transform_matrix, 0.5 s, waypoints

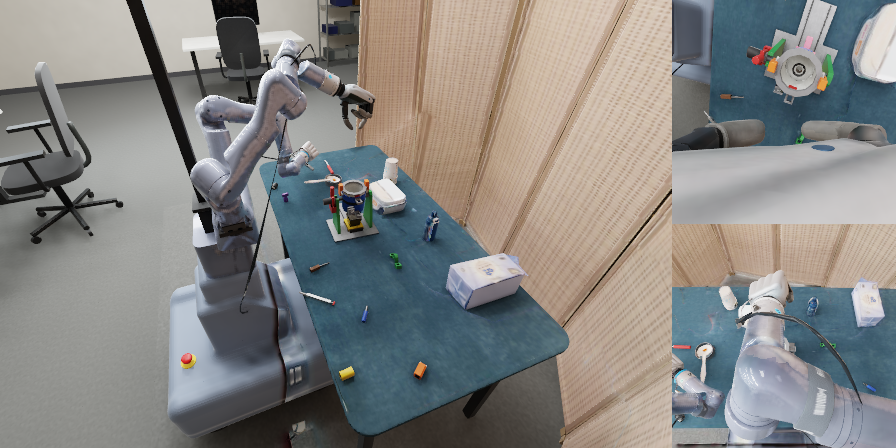R 448 23 432, -13 -2 -99, 96 26 -13, 28, tips -8 108 111, -24 134 134, -28 82 82, -48 88 81, -64 89 70. L 355 476 75, -35 52 -78, 78 62 6, 14, tips -17 110 101, -2 124 133, 8 89 66, 27 85 67, 45 85 61. Camera 66 -923 873, 24 73 -65, 95 -32 -1
right matrix: -0.255 0.958 -0.131 0.448 0.967 0.255 -0.018 0.023 0.016 -0.131 -0.991 0.432; gripper: 0.028; thumb: -0.008 0.108 0.111; index: -0.024 0.134 0.134; middle: -0.028 0.082 0.082; ring: -0.048 0.088 0.081; little: -0.064 0.089 0.070
left matrix: -0.521 0.779 -0.349 0.355 0.588 0.624 0.515 0.476 0.619 0.063 -0.783 0.075; gripper: 0.014; thumb: -0.017 0.110 0.101; index: -0.002 0.124 0.133; middle: 0.008 0.089 0.066; ring: 0.027 0.085 0.067; little: 0.045 0.085 0.061

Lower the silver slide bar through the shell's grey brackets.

right matrix: -0.256 0.958 -0.131 0.448 0.967 0.255 -0.019 0.023 0.015 -0.132 -0.991 0.432; gripper: 0.035; thumb: -0.008 0.108 0.110
left matrix: -0.169 0.986 -0.011 0.437 0.625 0.116 0.772 0.379 0.762 0.123 -0.636 0.115; gripper: 0.000; thumb: -0.017 0.109 0.101; index: -0.002 0.125 0.133
